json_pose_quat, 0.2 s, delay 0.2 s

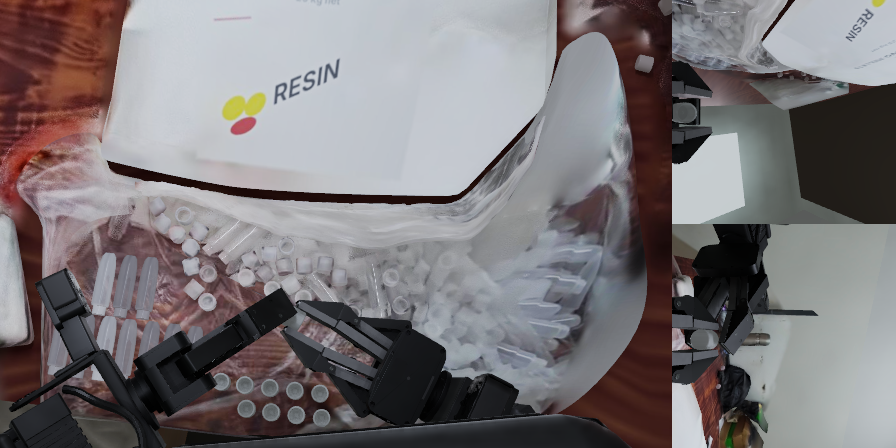R 250 26 201, 52 84 17, 85 -53 0, 19. L 263 53 207, 49 -87 -8, -9 -14 99, 27. Camera 151 6 915, 26 -2 -97, -7 -100 0
{"right": {"position": [0.250, 0.026, 0.201], "rotation": [0.371, -0.563, -0.312, -0.669], "gripper": 0.019}, "left": {"position": [0.263, 0.053, 0.207], "rotation": [0.641, 0.722, 0.135, 0.223], "gripper": 0.027}}

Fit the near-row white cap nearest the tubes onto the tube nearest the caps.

{"right": {"position": [0.246, 0.023, 0.200], "rotation": [0.276, -0.573, -0.346, -0.690], "gripper": 0.006}, "left": {"position": [0.255, 0.101, 0.188], "rotation": [0.548, 0.796, 0.100, 0.237]}}
